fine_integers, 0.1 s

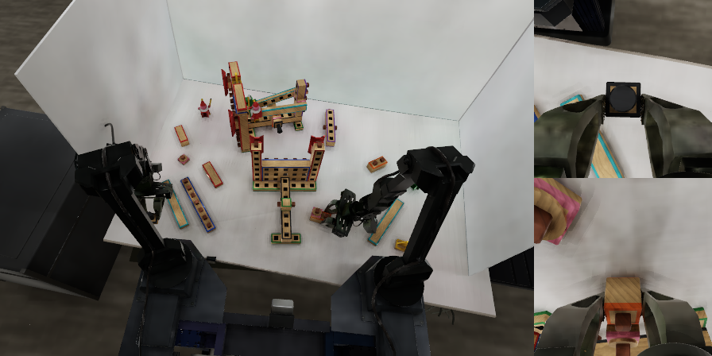R 227 -138 16, 11 49 -86, -97 25 2, 31. L 162 400 95, -45 -5 -89, -8 100 -1, 31. Camera -197 31 996, 50 3 -87, 7 -100 1
22702,-13827,1604,-16420,21414,4717,3112,16165,39975,9497,1037,-26763,436,3098

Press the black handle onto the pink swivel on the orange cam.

22102,-13974,1607,-16432,21545,4746,0,17337,37371,13063,2551,-27388,1092,0
